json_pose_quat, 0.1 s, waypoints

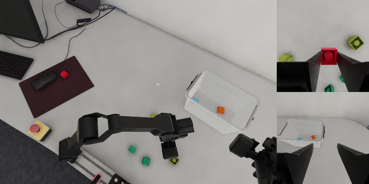R 351 -302 329, 77 -2 -63, -2 -100 0, 53. L 281 -42 70, 11 -15 -98, -77 -64 1, 27. Camera 53 -29 935, 37 23 -90, 53 -85 0
{"right": {"position": [0.351, -0.302, 0.329], "rotation": [0.006, 0.904, -0.009, 0.428], "gripper": 0.053}, "left": {"position": [0.281, -0.042, 0.070], "rotation": [0.044, 0.901, -0.423, 0.080], "gripper": 0.027}}

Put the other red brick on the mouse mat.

{"right": {"rotation": [0.006, 0.904, -0.010, 0.427], "gripper": 0.054}, "left": {"position": [0.279, -0.040, 0.070], "rotation": [0.045, 0.899, -0.427, 0.083], "gripper": 0.013}}
